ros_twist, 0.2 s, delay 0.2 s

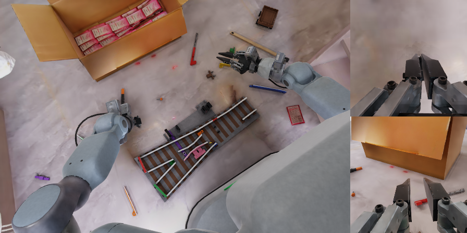R 457 -212 180, 82 51 -27, 52 -85 -1, 18. L 445 202 38, 17 -26 -95, -33 -92 19, 5. Camera 151 199 1089, 21 -14 -97, -55 -84 0

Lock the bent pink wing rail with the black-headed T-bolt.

right_twist: {linear: {x: 0.011, y: 0.077, z: 0.038}, angular: {x: -0.03, y: -0.01, z: 0.21}}
right_gripper: {position: 0.018}
left_twist: {linear: {x: -0.008, y: -0.008, z: 0.014}, angular: {x: -0.10, y: 0.04, z: 0.25}}
left_gripper: {position: 0.000}
